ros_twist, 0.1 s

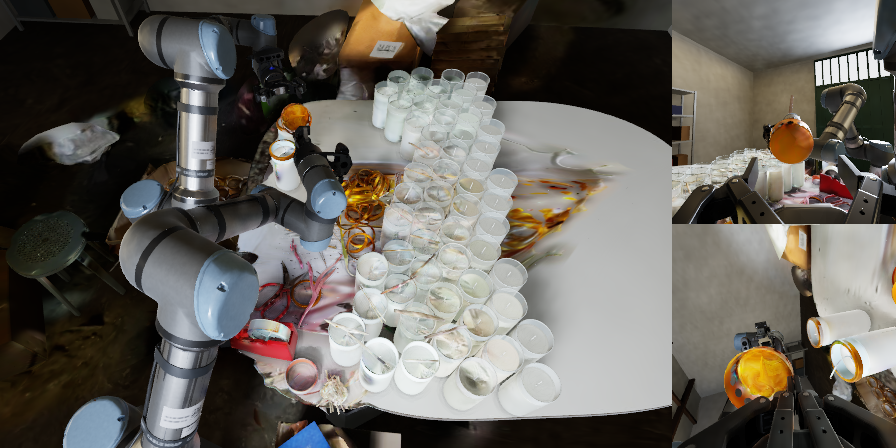R 420 380 284, -19 95 -24, -12 -27 -96, 3. L 395 508 306, 22 -95 24, -97 -23 0, 88. Camera 428 -445 1040, 7 57 -82, 99 -12 0

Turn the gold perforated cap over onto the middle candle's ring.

right_twist: {linear: {x: -0.004, y: 0.000, z: 0.000}, angular: {x: -0.03, y: 0.02, z: 0.02}}
right_gripper: {position: 0.000}
left_twist: {linear: {x: 0.000, y: 0.000, z: 0.000}, angular: {x: 0.00, y: 0.00, z: 0.00}}
left_gripper: {position: 0.087}
